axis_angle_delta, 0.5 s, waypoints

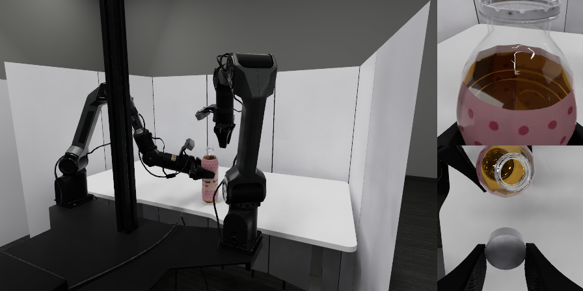R 235 -153 241, 22 9 -97, 97 4 22, 29. L 254 -88 124, 52 -80 -29, -85 -51 -10, 62. Camera -559 -497 389, 89 41 -18, 42 -91 0

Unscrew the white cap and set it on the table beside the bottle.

right position: 2.0 -8.3 -11.0; rotation: -0.04 0.31 -0.95 33.7; gripper: 1.5
left position: 1.3 0.8 -0.5; rotation: -0.50 0.87 0.02 6.1; gripper: 4.5
